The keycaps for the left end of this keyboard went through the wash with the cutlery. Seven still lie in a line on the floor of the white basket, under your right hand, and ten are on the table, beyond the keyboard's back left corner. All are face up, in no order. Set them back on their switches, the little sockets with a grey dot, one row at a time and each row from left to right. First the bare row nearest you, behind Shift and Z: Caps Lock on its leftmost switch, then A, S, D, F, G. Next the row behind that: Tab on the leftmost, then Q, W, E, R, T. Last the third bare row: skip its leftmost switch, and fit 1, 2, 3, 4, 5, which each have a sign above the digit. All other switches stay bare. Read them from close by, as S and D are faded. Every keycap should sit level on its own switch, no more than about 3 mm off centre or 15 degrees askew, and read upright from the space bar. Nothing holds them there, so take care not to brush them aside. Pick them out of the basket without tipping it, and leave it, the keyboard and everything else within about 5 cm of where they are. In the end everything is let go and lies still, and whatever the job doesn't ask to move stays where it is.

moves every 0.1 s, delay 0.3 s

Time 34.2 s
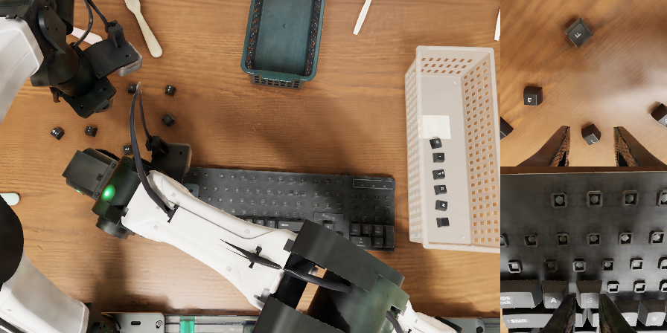C578 R466674269499600504600501493016 L434665314501600503565502424031

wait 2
R498491501501500503500
R496481502502500505500
R508467504502500504500 L507500500
R519453507501499504500 L515500501
R544452514501498503500 L529500501
R567462521501497502500 L543501501
R585477524499497499500 L553504500
R588485522498495498500 L554507500
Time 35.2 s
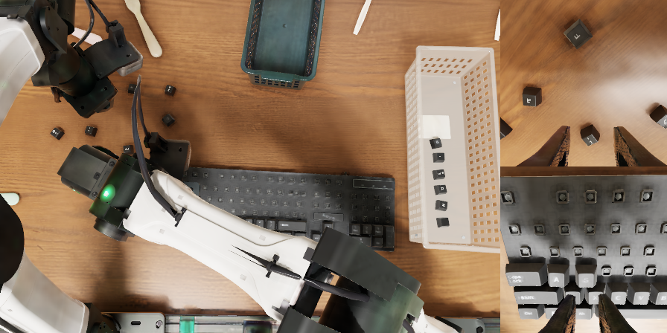C578 R469664270495600506600505494016 L437665314501600503565502424031

R585488519498493499500 L543514497500497500500
R583488518499492500500 L532519496501496500500
R582487518499491500500 L516519495501496501500
R582487517499491500500 L507520490498497501500
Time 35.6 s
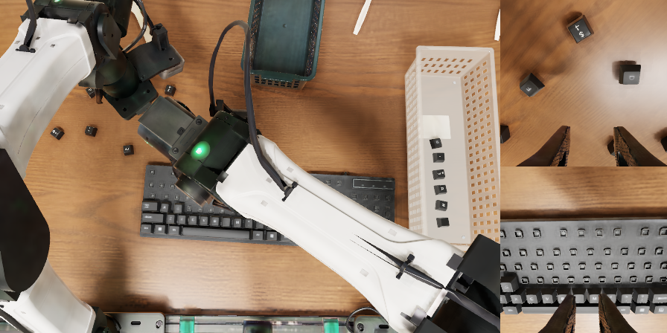C578 R498656278498600505600502493016 L454667313502600503563501422031

R582489515498490499500 L503514493498498501500
R583490512497490499500 L502510495
R582492512497489499500 L502506496
R581493512497488500500 L502506496
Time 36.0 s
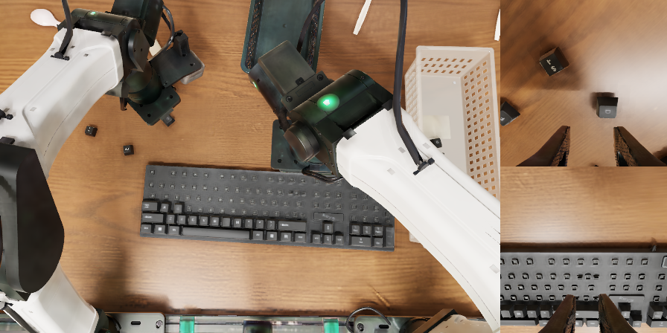C578 R526651287498600507600502494016 L458671313502600504565501424031

R579495512498488500500 L502506496
R577494516499488501500 L502506496
R574504519500487501500 L501504497
R573517519499488501500 L501502499
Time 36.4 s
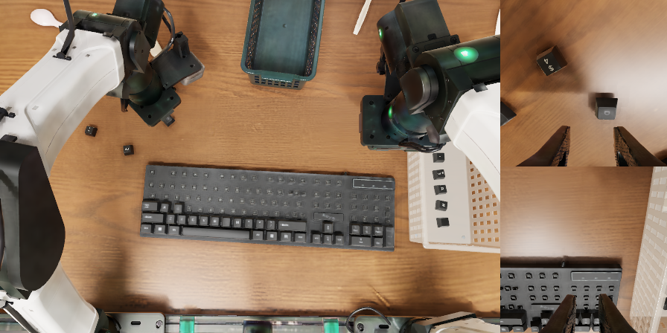C578 R555649292501600504600499497016 L458672313502600504565501424031

R549543510497488501500
R526558507498488502500
R506561496496490502500
R498560486493493503500
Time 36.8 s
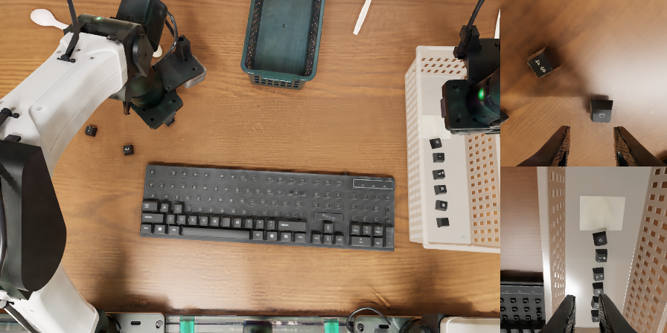C578 R581652300503600505600497502016 L459672312502600503565501424031

R497544486494496503500
R497532487495497503500
R498521489496498503500
R498515489496499503500
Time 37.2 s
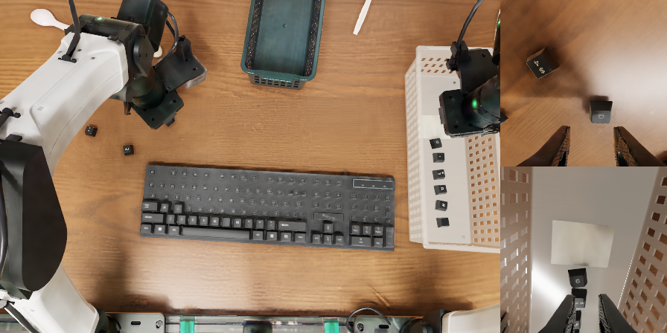C578 R582668301503600505599497511016 L459672312502600503565501424031

R498512489497500503500
R498511489497500503500
R498511489497500503500
R498510490497500503500
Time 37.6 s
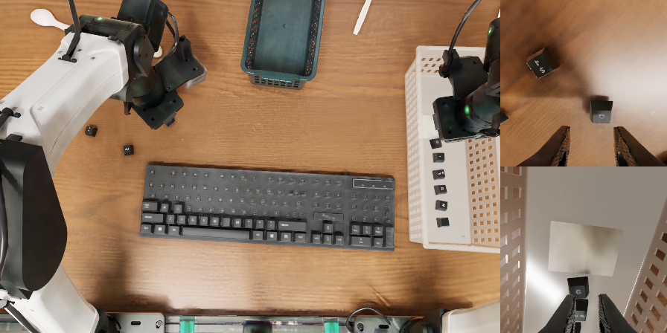C578 R582670301503600505599497512016 L459673312502600503565501424031

R498508492497501502500
R499505495
R499504497
R500502498
